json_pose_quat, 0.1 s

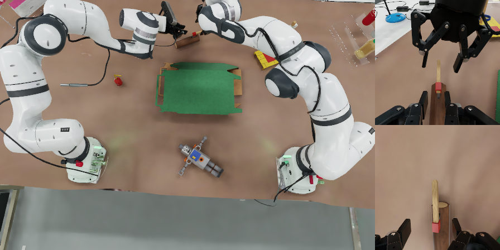R 678 -14 110, 17 23 -96, -88 -41 -25, 68. L 646 72 126, 35 -73 -59, -90 -43 0, 29. Camera -145 23 1114, 26 0 -96, 5 -100 1
{"right": {"position": [0.678, -0.014, 0.110], "rotation": [0.144, -0.840, 0.523, -0.011], "gripper": 0.068}, "left": {"position": [0.646, 0.072, 0.126], "rotation": [0.244, 0.754, -0.475, 0.382], "gripper": 0.029}}

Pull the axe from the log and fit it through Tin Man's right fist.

{"right": {"position": [0.680, -0.009, 0.072], "rotation": [0.119, -0.841, 0.527, -0.011]}, "left": {"position": [0.655, 0.054, 0.097], "rotation": [0.245, 0.754, -0.474, 0.384], "gripper": 0.030}}
